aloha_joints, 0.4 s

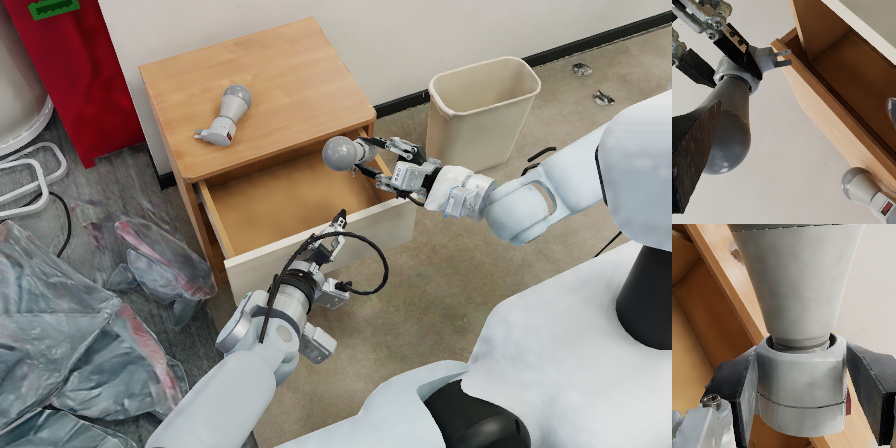R joints 19 50 -86 120 42 -22 52, 537 38 515, 86 49 -13, 40 -49 78, 44. L joints 87 9 -16 -128 52 11 -14, 433 150 494, 69 -67 -29, 22 57 -79, 81. Camera -124 414 1393, 51 -25 -82, -44 -90 1
[1.517, 0.154, -0.286, -2.234, 0.908, 0.199, -0.244, 0.80, 0.331, 0.866, -1.504, 2.091, 0.741, -0.388, 0.911, 0.44]

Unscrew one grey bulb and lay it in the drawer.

[1.433, 0.469, -0.546, -2.117, 0.663, -0.221, -0.224, 0.79, 0.331, 0.866, -1.504, 2.091, 0.741, -0.388, 0.911, 0.00]
